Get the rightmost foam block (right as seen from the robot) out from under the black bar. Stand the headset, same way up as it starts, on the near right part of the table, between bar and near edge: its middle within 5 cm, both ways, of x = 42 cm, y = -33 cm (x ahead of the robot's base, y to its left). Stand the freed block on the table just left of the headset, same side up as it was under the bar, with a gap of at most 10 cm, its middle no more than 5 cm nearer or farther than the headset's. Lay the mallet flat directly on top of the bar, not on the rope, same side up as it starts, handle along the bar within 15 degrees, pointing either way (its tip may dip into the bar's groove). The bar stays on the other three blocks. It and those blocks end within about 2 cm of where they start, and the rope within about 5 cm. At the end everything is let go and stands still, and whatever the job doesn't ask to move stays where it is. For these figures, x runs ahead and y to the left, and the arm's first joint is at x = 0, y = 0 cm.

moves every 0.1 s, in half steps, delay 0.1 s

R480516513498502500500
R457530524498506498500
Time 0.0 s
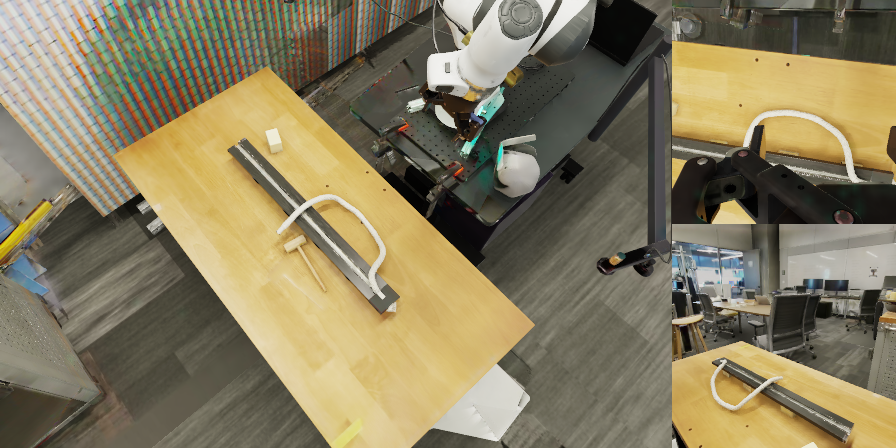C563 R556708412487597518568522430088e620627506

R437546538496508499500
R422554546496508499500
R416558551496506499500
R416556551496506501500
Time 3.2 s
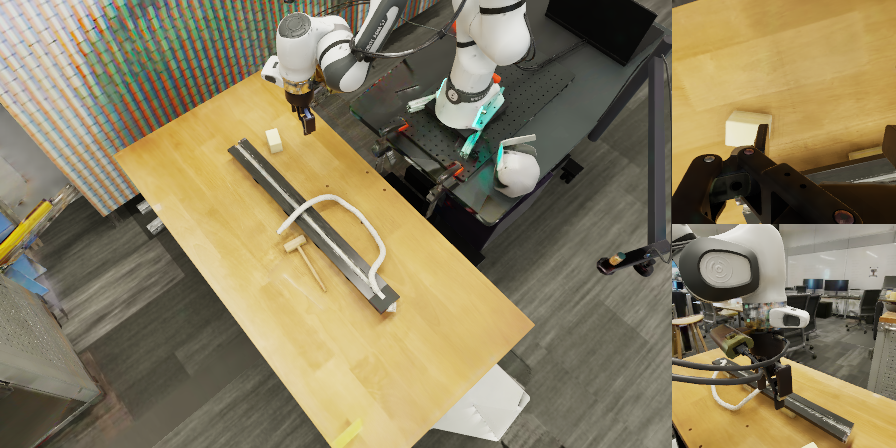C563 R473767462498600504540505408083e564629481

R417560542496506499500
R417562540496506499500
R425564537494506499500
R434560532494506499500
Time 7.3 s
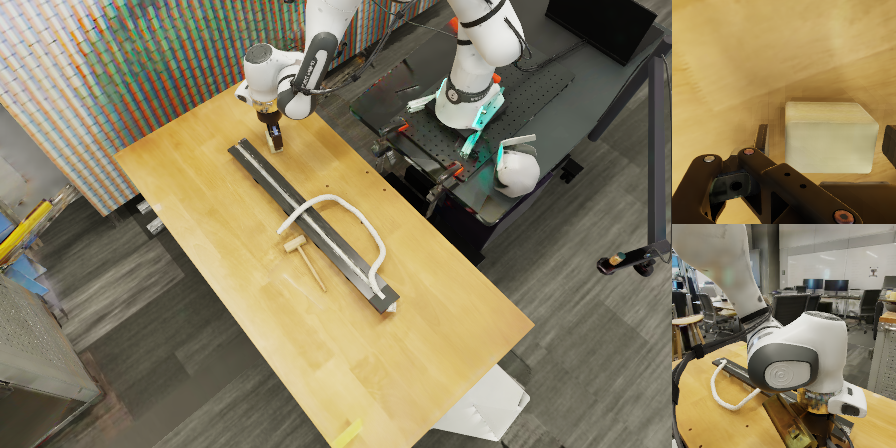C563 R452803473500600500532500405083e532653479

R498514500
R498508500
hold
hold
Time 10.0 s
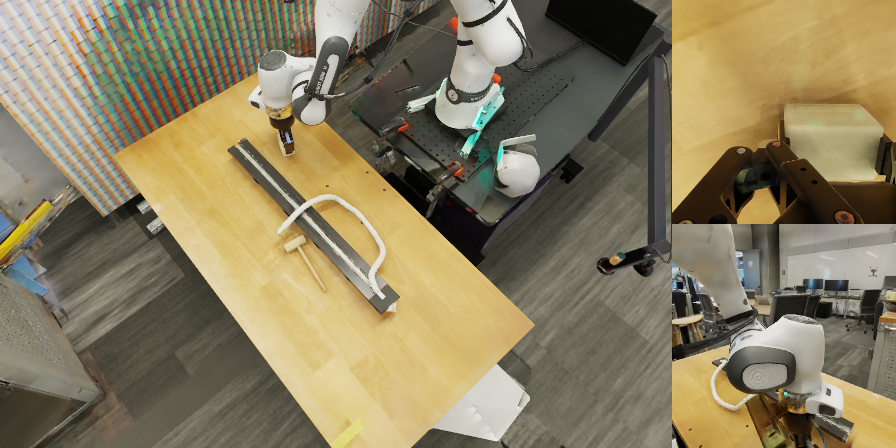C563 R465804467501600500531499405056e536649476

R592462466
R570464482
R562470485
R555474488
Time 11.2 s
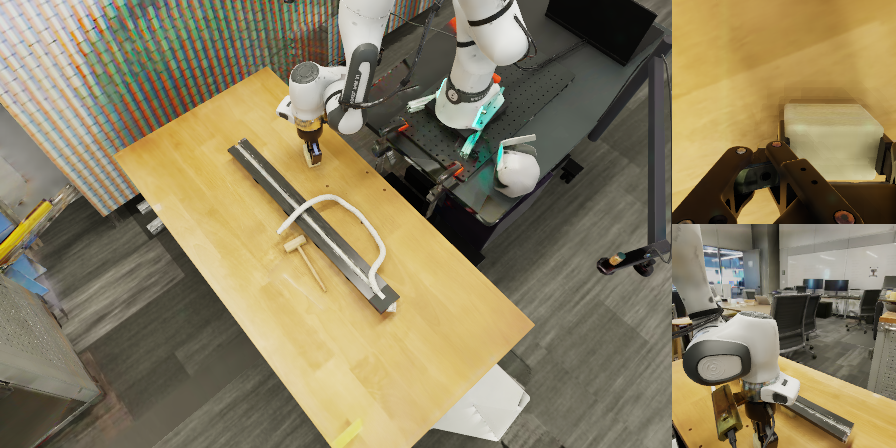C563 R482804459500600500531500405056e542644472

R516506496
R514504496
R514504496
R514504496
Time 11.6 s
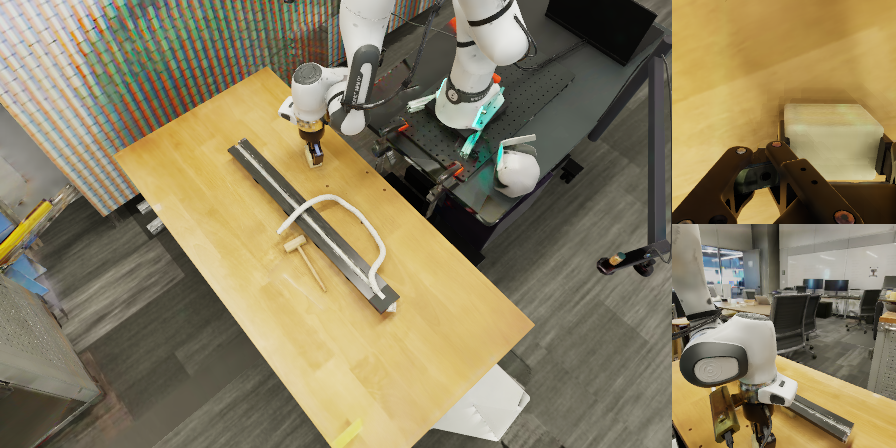C563 R483804459500600500531500405056e542644472

R514502496
R514502496
R514502496
R514502496
R514502496
R514502496
R514502496
R514502496
R514502496
R514502496
R514502496
R514502496
R514502496
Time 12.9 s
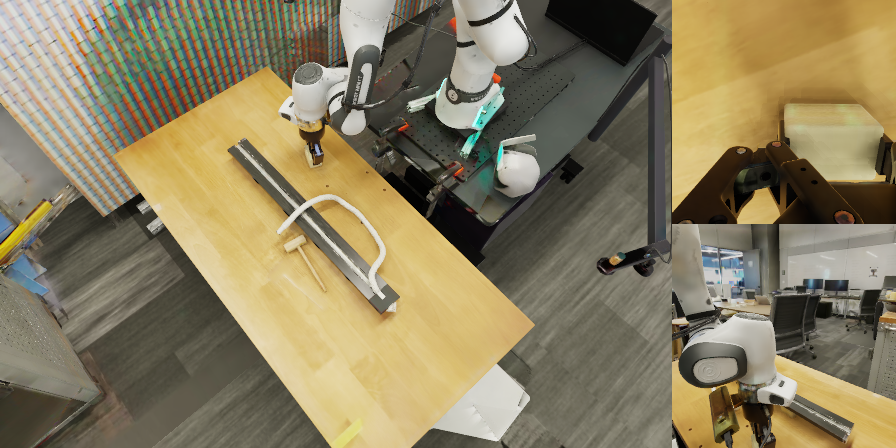C563 R483804459499600500531500405056e542644472

R514502496
R514502496500500498526
R514502496500500498526
R514502496500500498526
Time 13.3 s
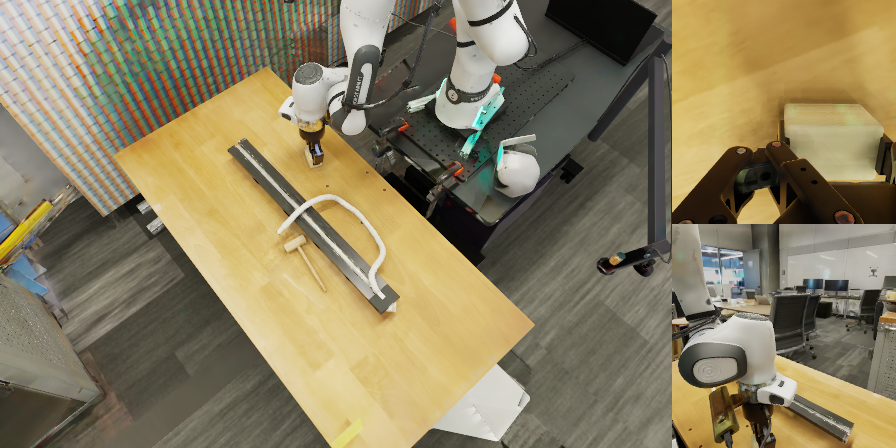C563 R483804459500600500531500405062e542644472

R510498499500500498519
R502494502500500500511
R496490503
R496488503
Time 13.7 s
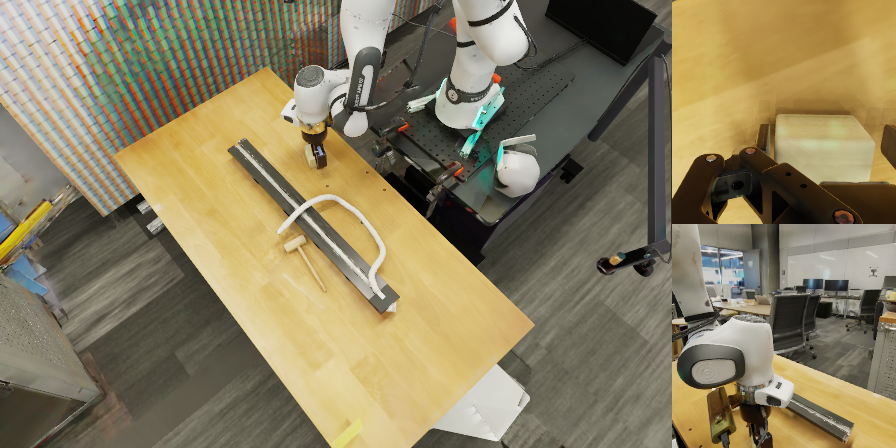C563 R485805458501600500531500405082e542644472

R496488503
R496468503
R497448505
R499426496
R504410489
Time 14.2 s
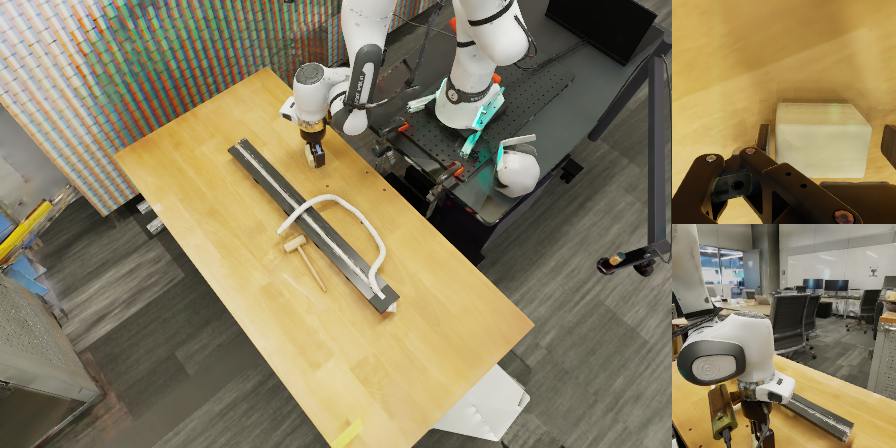C563 R483801458499600499531500405082e545641472

R504408469506496497496
R503412451508494497500
R501424437510492497493
R498434430510492497500
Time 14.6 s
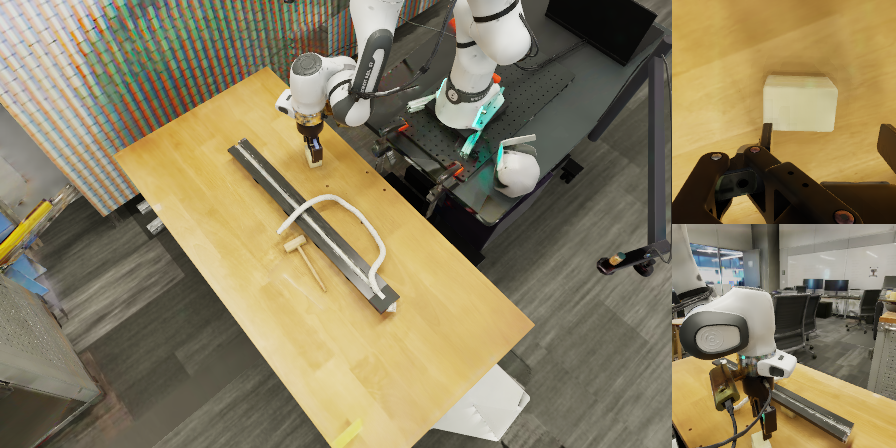C563 R482789451498600501533502406077e553636473

R487446425512492496493
R481456424512494496500
R476468421514494496494
R474478419514494496500
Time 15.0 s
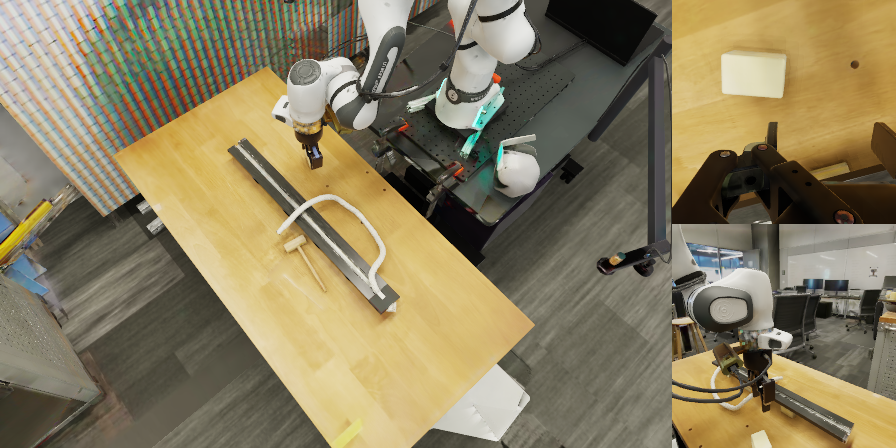C563 R481781439499600505537505407070e558634470

R471490415514492498494
R469502412514492498500
R467512410514492498493
R466518408514494496500
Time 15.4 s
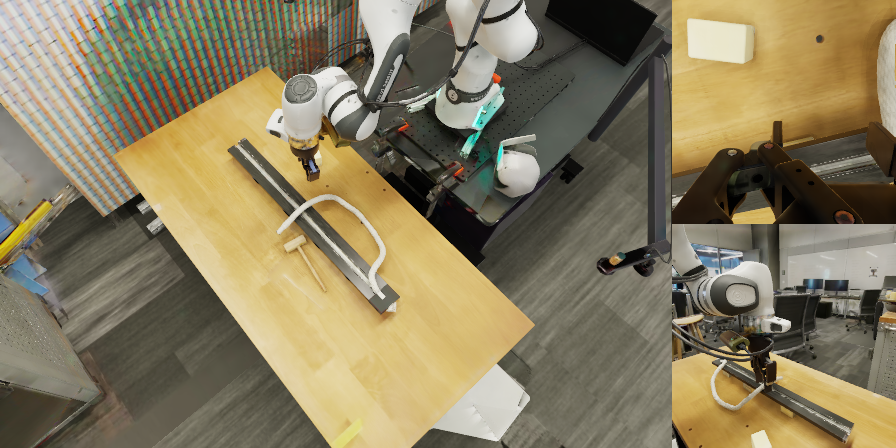C563 R479777426498600509540509409063e558636465

R466520406514494496494
R466518404514494496500
R465518402516492498494
R465518400516492498500
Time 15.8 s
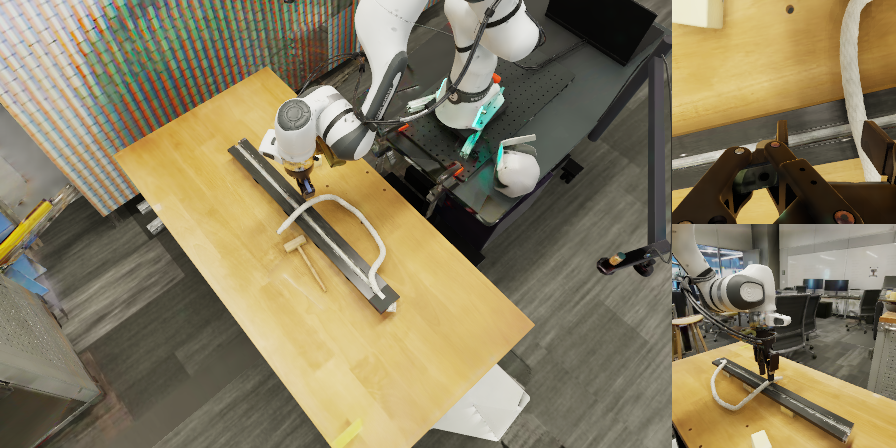C563 R476777413497599513543513411057e555640458

R467518400514492498494
R467520398514492498500
R467520400514492498494
R467522400514492498500
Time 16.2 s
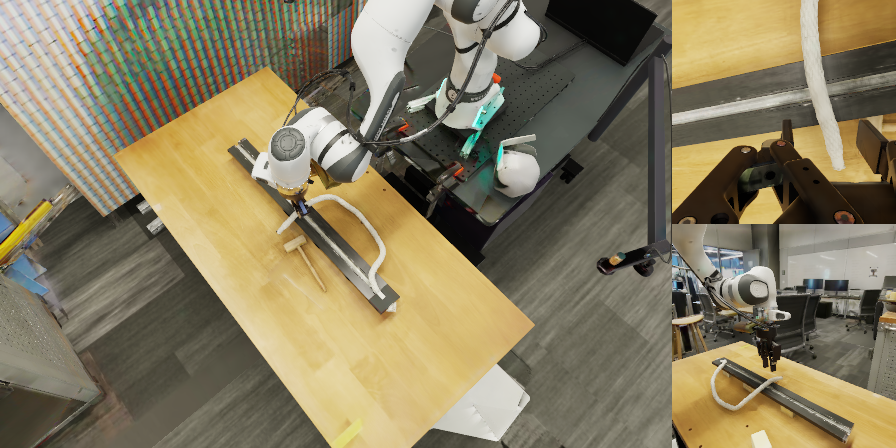C563 R473777399496598518547517413051e552647451

R475522427512496496500
R476532435512496496500
R479540442512496498500
R480542444512494498500
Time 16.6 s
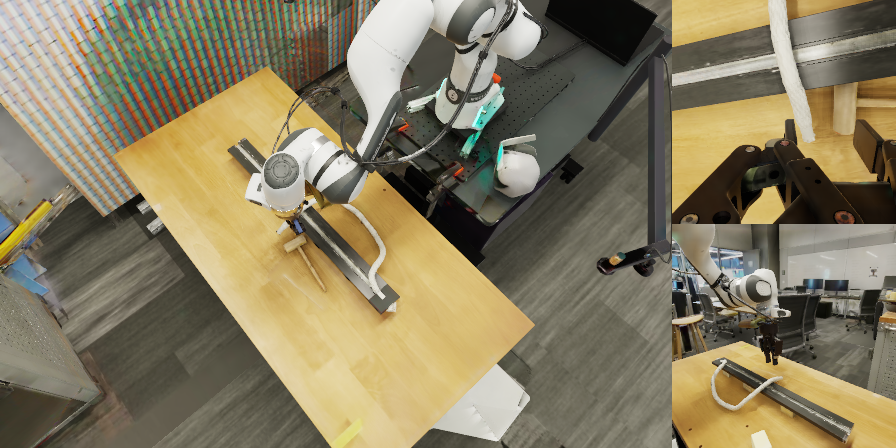C563 R470778389496598521548521415047e550654445

R487538455510496499500
R491540463508496497493
R492540471508496497493
R492538475508498497495
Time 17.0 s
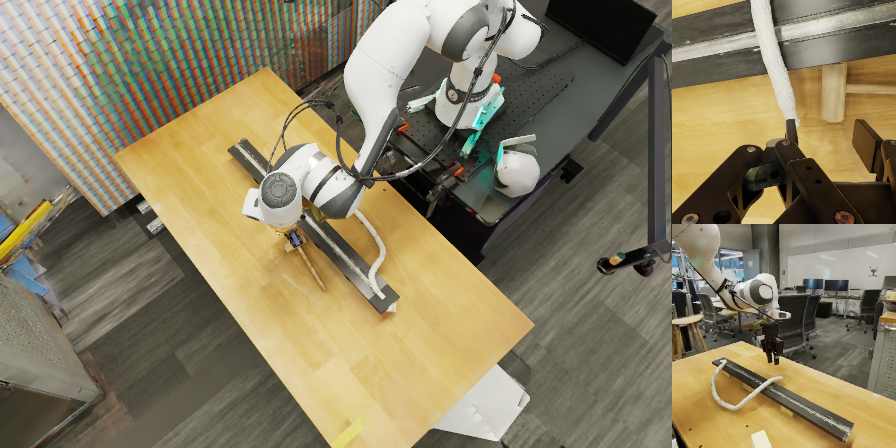C563 R468781384495597523550523416040e548659441

R495536477508498497500
R497536476508498497500
R499534478508496497500
R501534480506496497500
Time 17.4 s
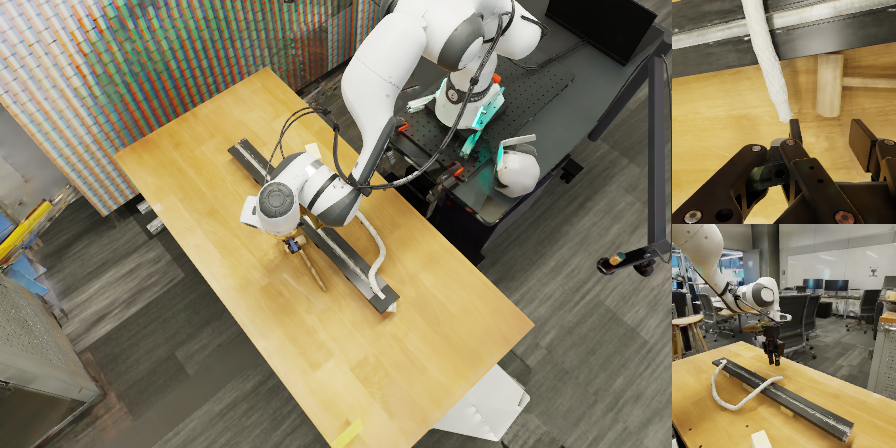C563 R467784381495597525550524417041e547663439

R501532480506498497500
R502528486506498497500
R503524490506498497500
R503520492506498497500
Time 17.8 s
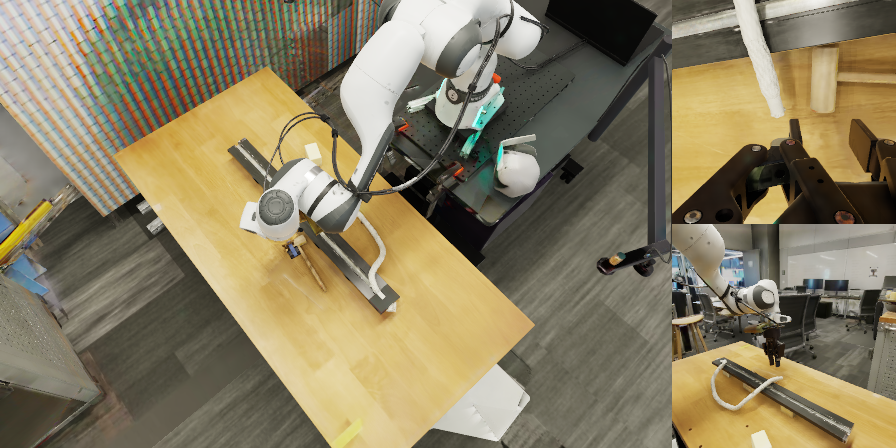C563 R466786380494597525551524417041e546666437

R505518495506498497500
R505516495506498497500
R505516495
R503512495
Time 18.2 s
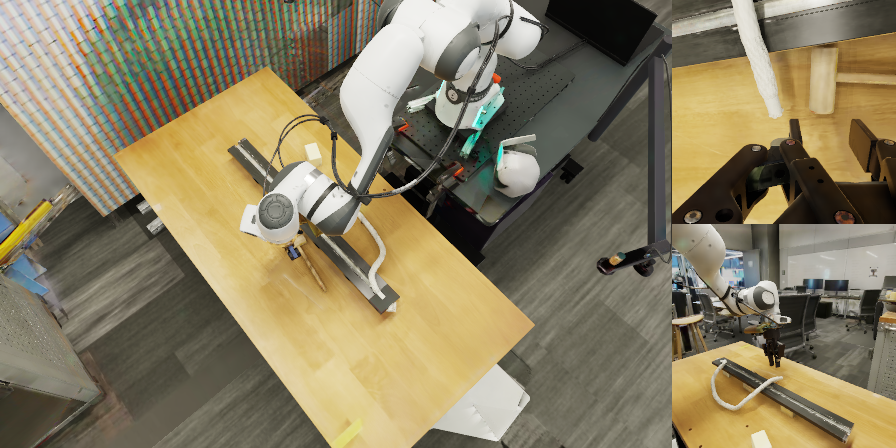C563 R467787379495596527552525418041e546667436

R502508498
hold
hold
R500496502
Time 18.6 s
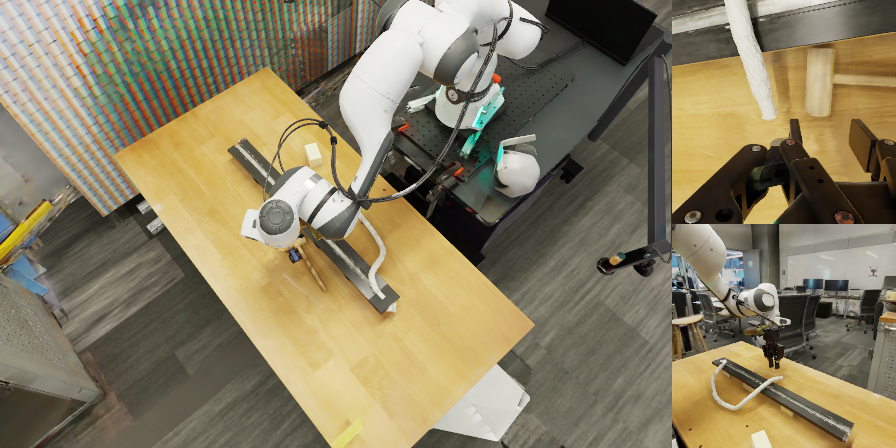C563 R467789379495596528552526419041e545669436

R500496502
R500496502
R500498502
R501498504
R501498504
R501498504
R501498504
R501520508498500498500
R502542512495500497500
R502558514493500497500
R501568510492500497500
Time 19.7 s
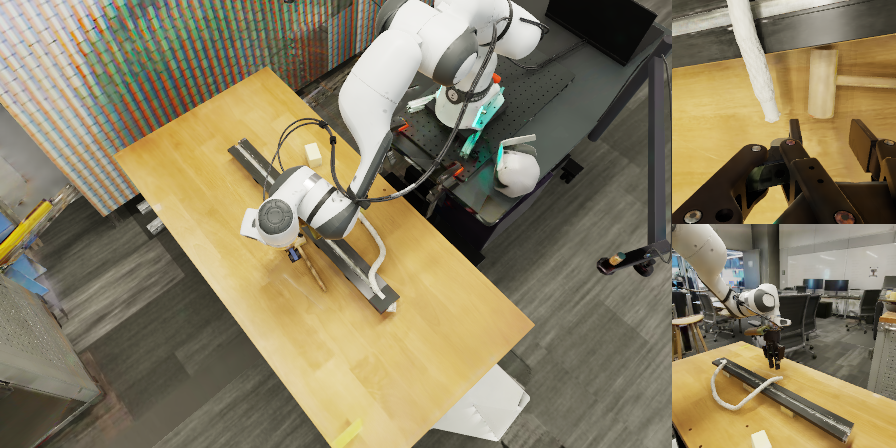C563 R467791380496596528552526418041e545670436

R501566506492498497500
R502548500492498497500
R503540495492498497500
R503532493492498497500
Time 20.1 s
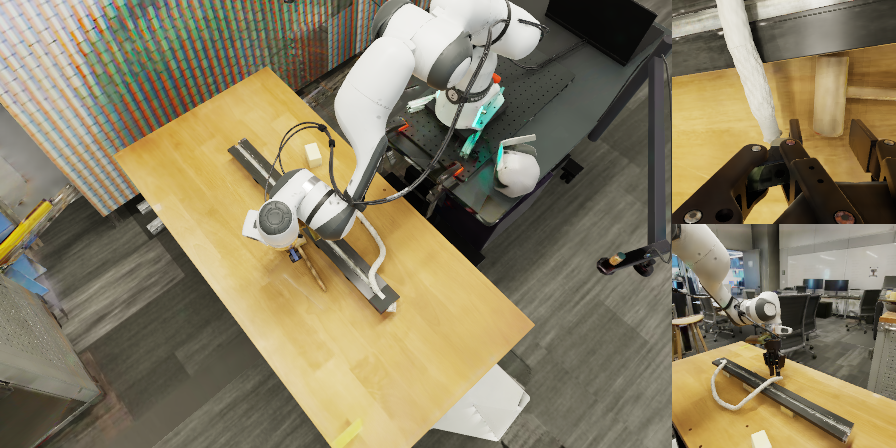C563 R467798383497596527551525418041e543672436

R503530493492498497500
R501532494492498497500
R501534496492498497500
R501534496492498497500
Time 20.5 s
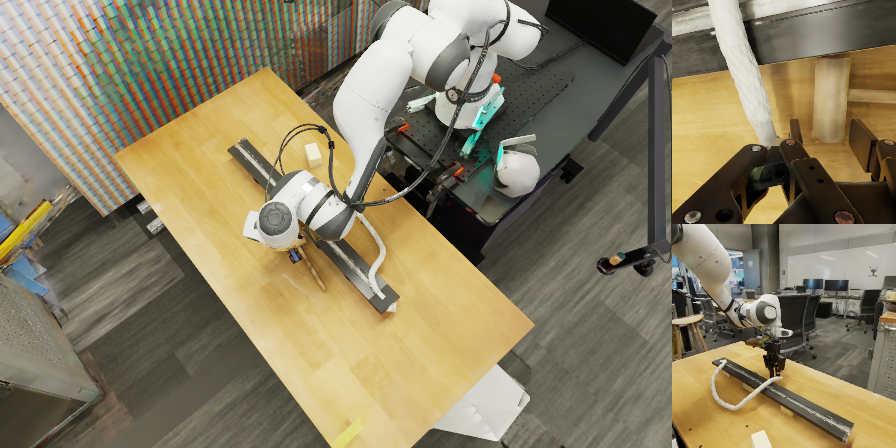C563 R467801383497596526551524418041e542674436

R501532496492498497500
R503526493492498497500
R503520492492498497500
R503516490492496499500
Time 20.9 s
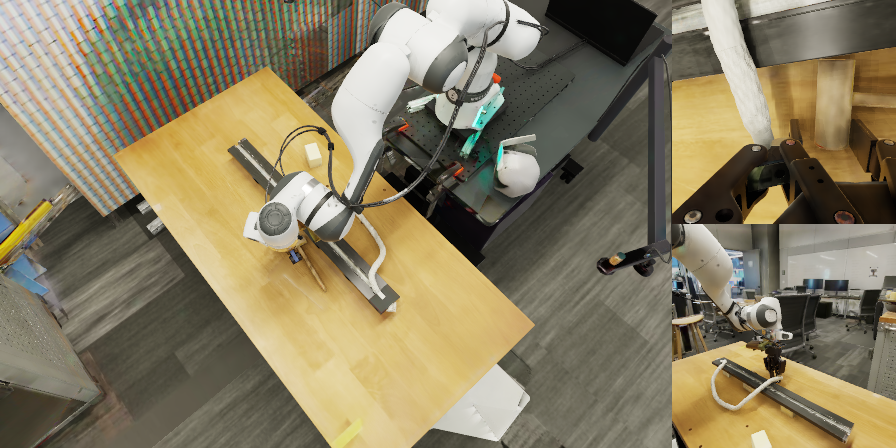C563 R467803384498597526551524417041e542675436

R503512490492496499500
R505512491494496499500
R505512493493498497500
R505510495493498497500
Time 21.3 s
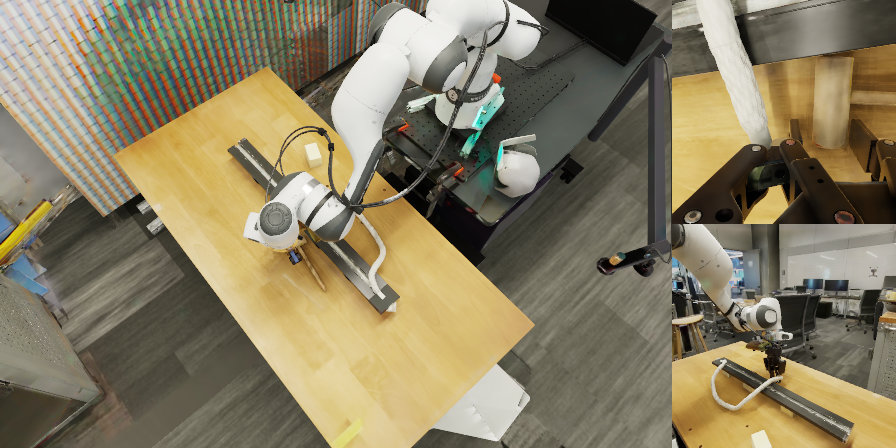C563 R467804383497597525552523417041e541675436

R503508495
R502504498
hold
hold
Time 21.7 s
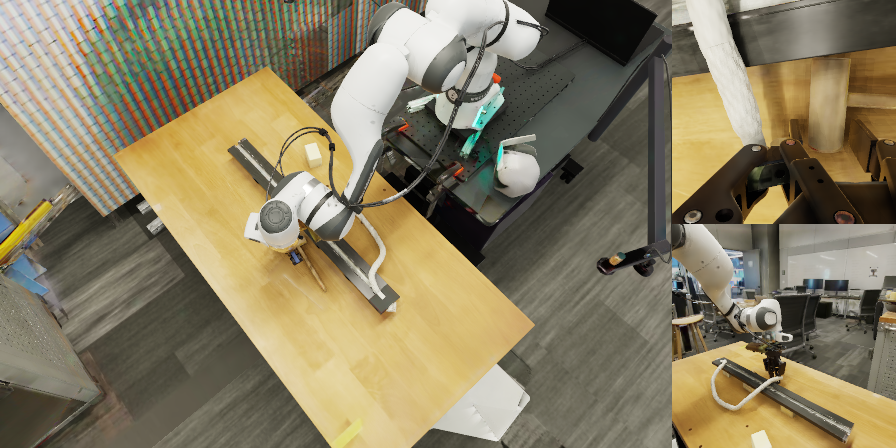C563 R467805382498597522552520417041e541675436

hold
hold
R500498500502500500460
R498498500502500500460
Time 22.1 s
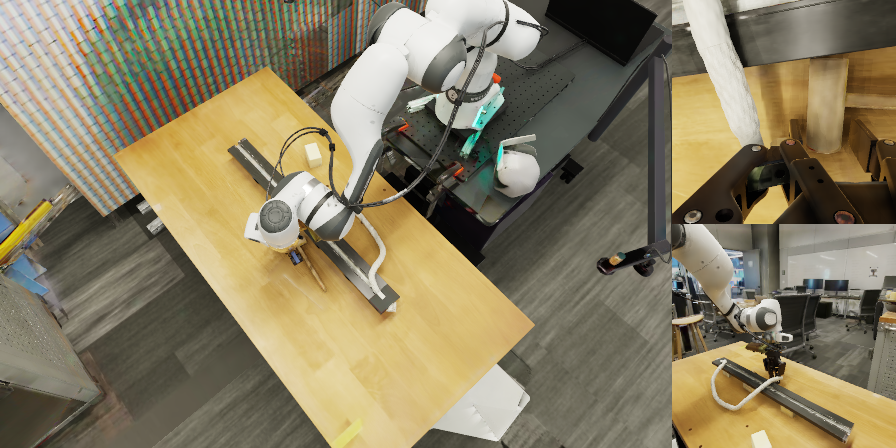C563 R467805382498597522553520417034e541675436

R498498500502500500462
R498498500502500500471
R498498500502500500476
R498498500502500500476
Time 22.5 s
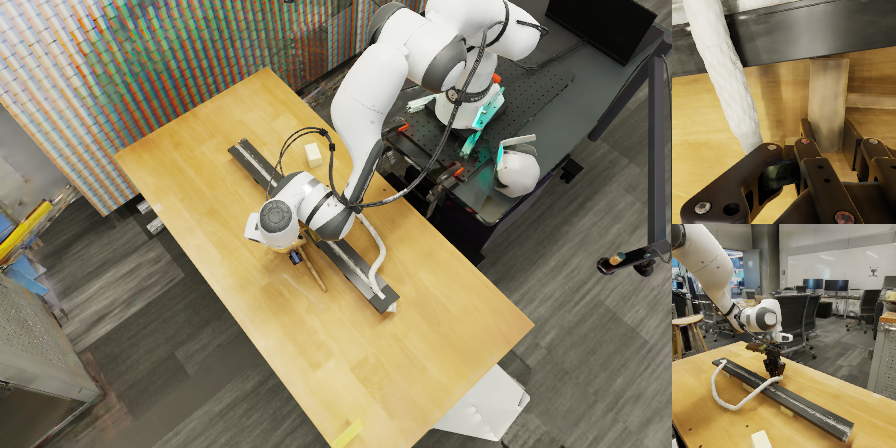C563 R467805382498597522553520417025e541675436

R498498500502500500476
hold
hold
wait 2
R495490482500490502490
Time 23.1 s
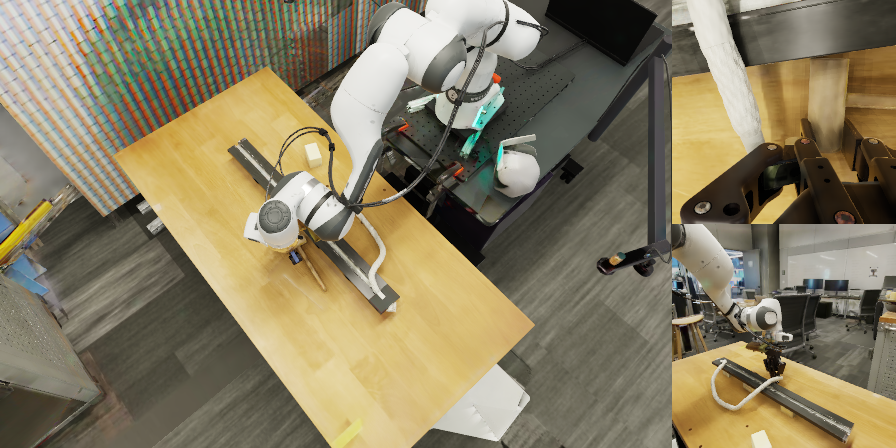C563 R467804382499597523552520417025e541675436

R493476463500480502490
R493450465500482502490
R494428475502488502490
R497412490502492502490
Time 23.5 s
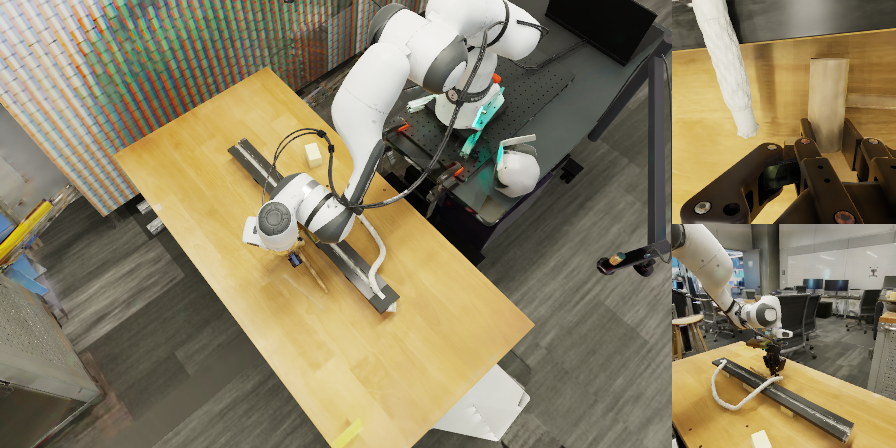C563 R466800377497598522558519421025e542674436

R498398502
R501392508
R504392514
R499416533
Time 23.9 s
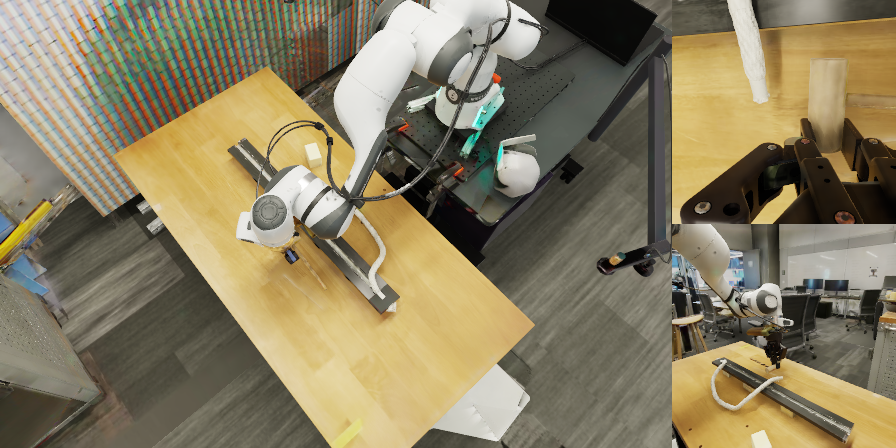C563 R465786376497598522559519422025e543669438

R492442554502496502490
R483470579
R474488599502494502490
R469496608502494502490
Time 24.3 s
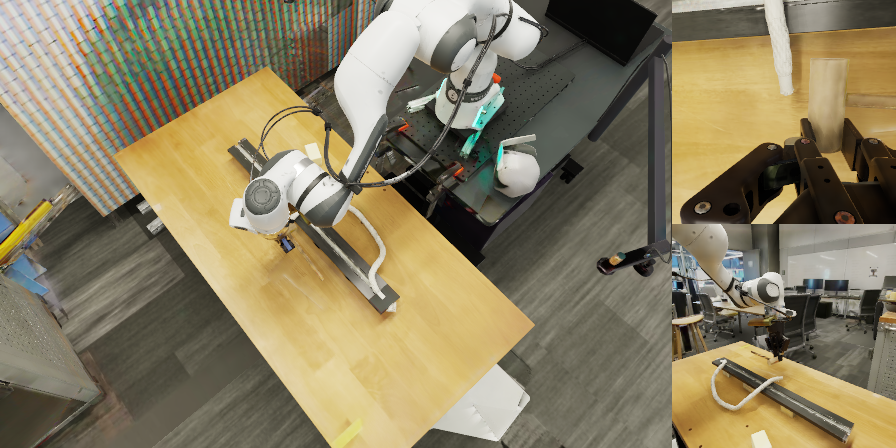C563 R462779382498597523560520423025e543664441

R465496606501494504490
R466494602499494504490
R468492600499494504490
R470492597499494506490
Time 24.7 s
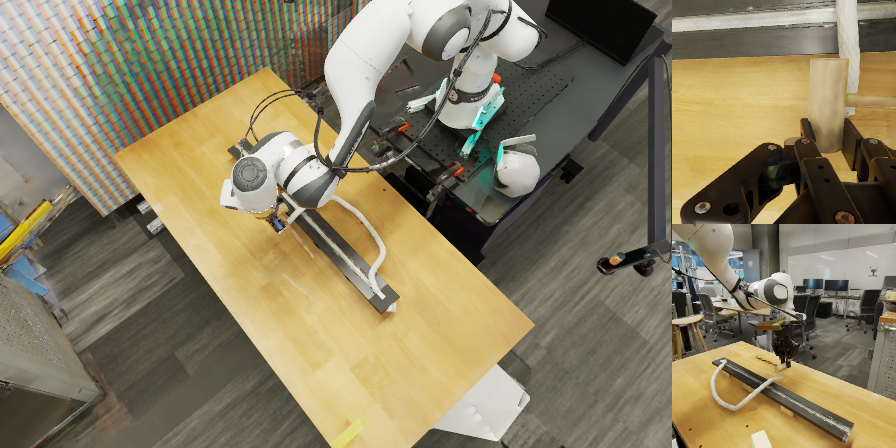C563 R455780396498597523562519424025e541661446

R470492597499494506490
R470492597499494506490
R470492597499494504490
R470492597499494504490
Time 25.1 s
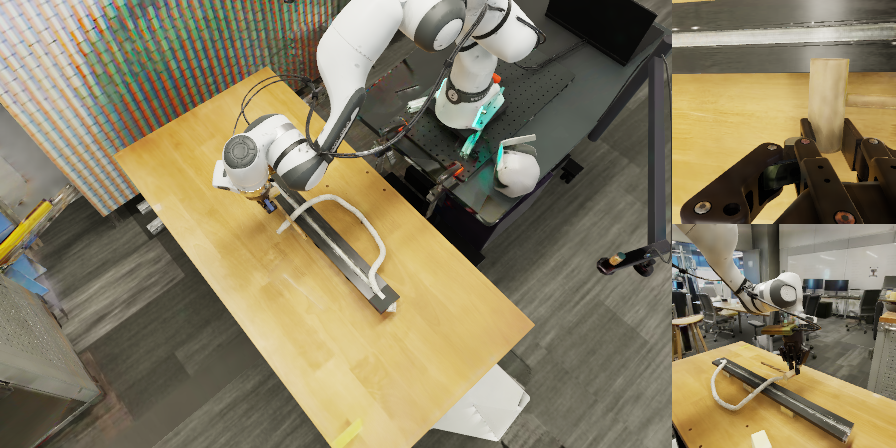C563 R449781410498597523563519424025e539659451

R468490596499494506490
R468492596499494506490
R469492593499492506490
R469492593499492506490
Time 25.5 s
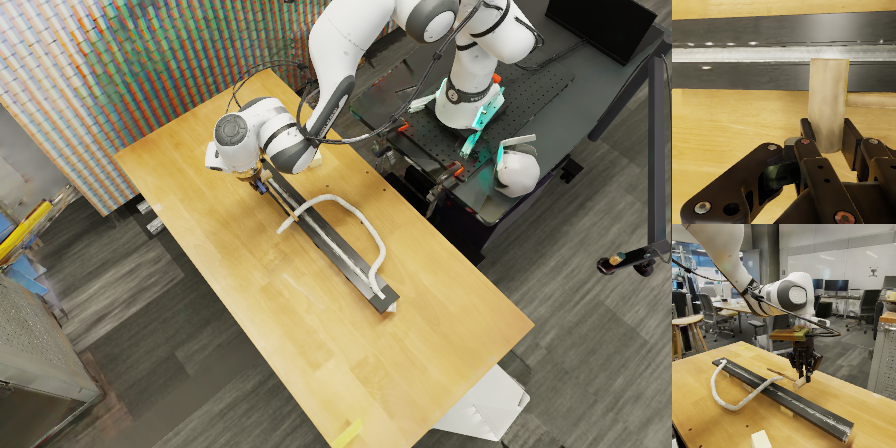C563 R443781423497597523564519425025e537658456

R469492593499492506490
R482490567499494506490
R484500559499496504490
R489508548499496504490
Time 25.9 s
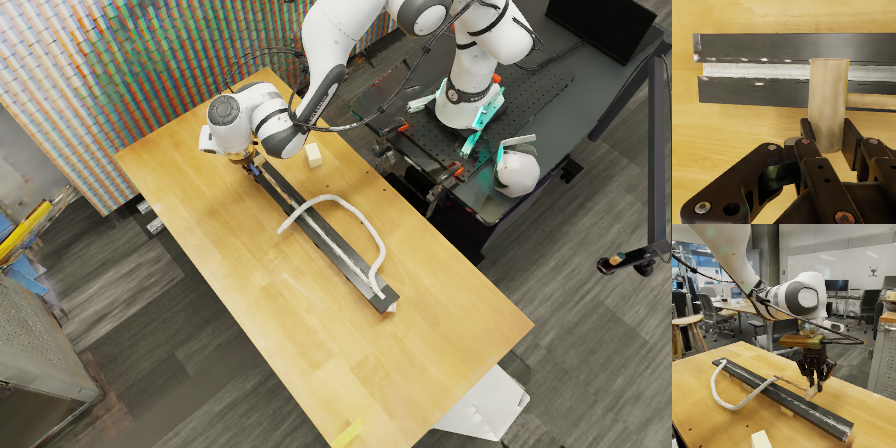C563 R438781434497597522565519426025e535657460

R489516546499496506490
R491514534499496506490
R492520527499496506490
R495524519501496506490
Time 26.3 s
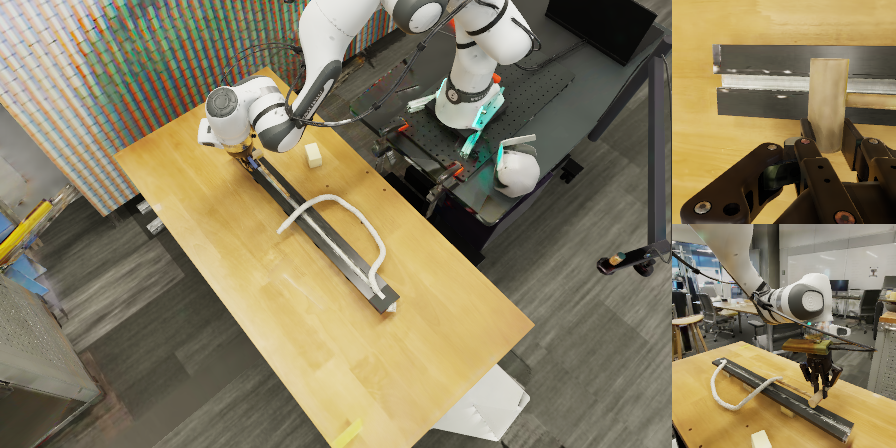C563 R436783440497597522565519427025e534658462

R494528515501496506490
R494528515501496506490
R492526515499496506490
R490522516499498506490
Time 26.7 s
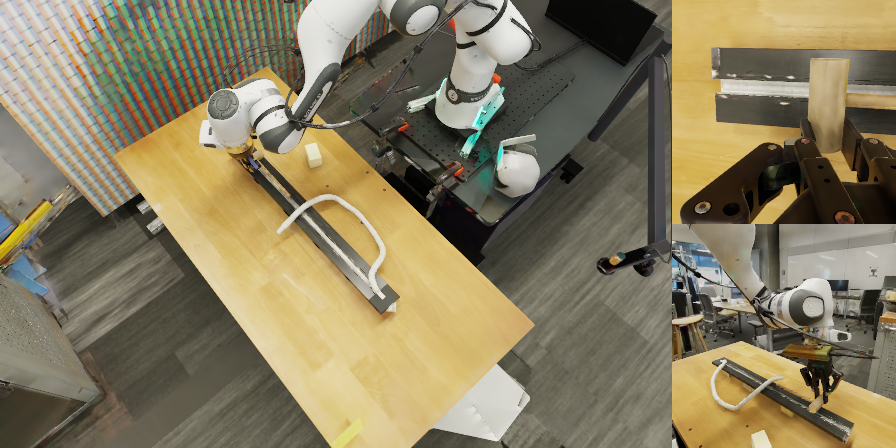C563 R436787441497597522566519427025e533659462

R490520516499498506490
R490518514501498506490
R491514509501496506490
R491508507501496506490
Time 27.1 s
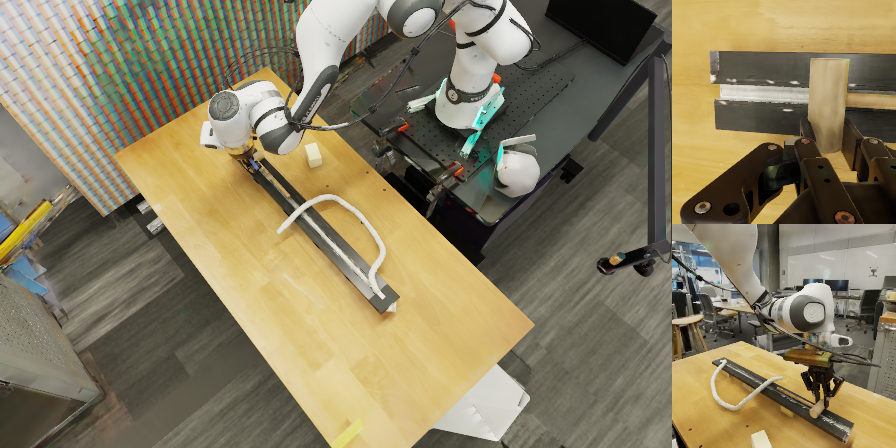C563 R436790442497597522565519427025e532660462

R491504505499496506490
R491502505499498506490
R491500505499498506490
R491500505499498506490
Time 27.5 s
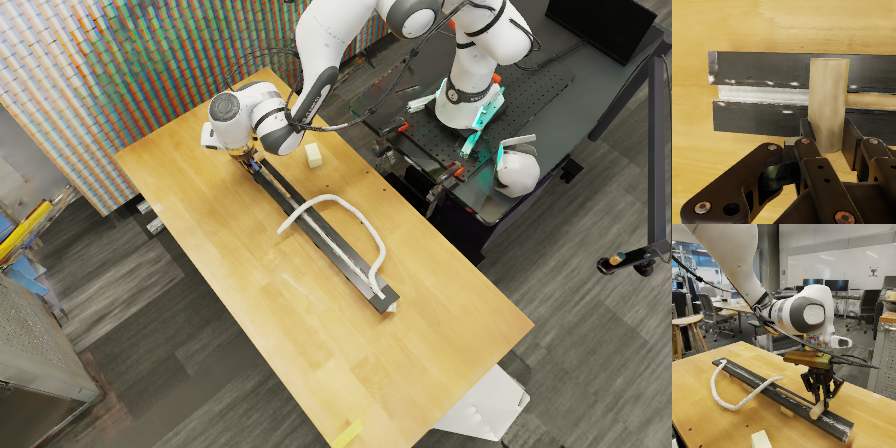C563 R436790442497598522566519427025e531661462

R493502507
R499502506
R503502504
R504500501
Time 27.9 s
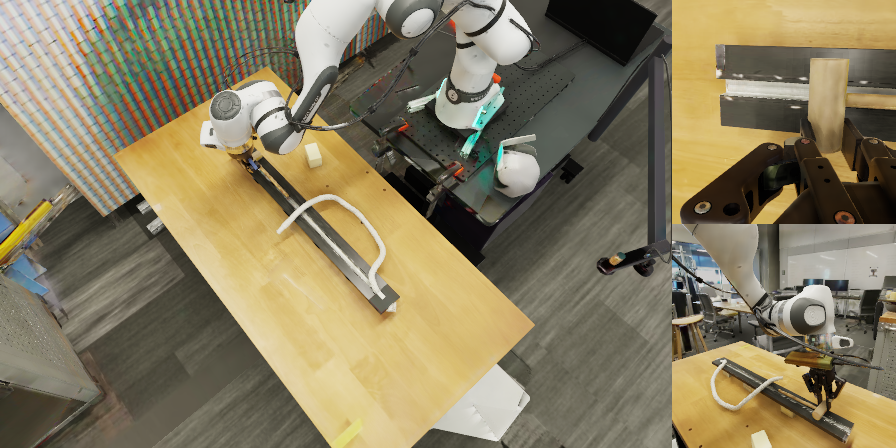C563 R434790443494597522566520428025e531661463

R504498499
R504496499
R504496499
R504496499
R504496499
R504496499
R504496499
R502496500
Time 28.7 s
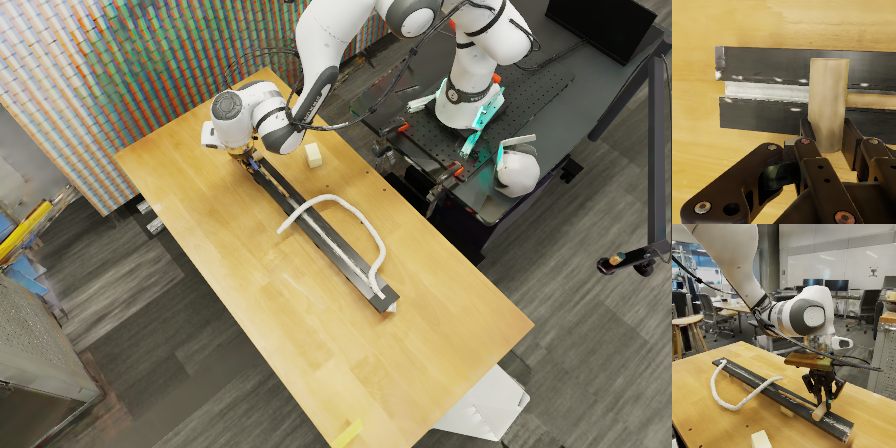C563 R435790443494597522566520428025e531660463

R502496500
hold
hold
hold
